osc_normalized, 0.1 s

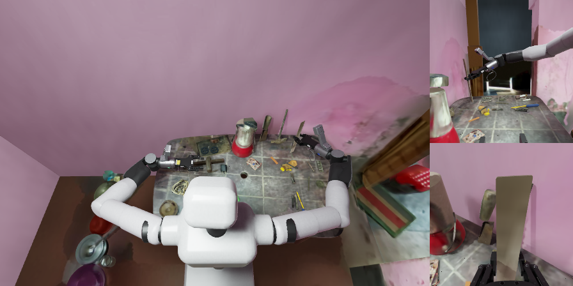R 575 -471 213, 78 50 -38, 52 -85 -4, 30. L 386 89 241, -1 -100 -4, -100 1 -1, 52. Camera -165 -9 1294, 54 2 -84, 0 -100 -2

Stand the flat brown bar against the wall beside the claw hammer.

[0.026, -0.016, -0.003, 0.001, 0.004, -0.029, 1.00, 0.000, 0.000, 0.000, 0.000, 0.000, 0.000, -0.49]
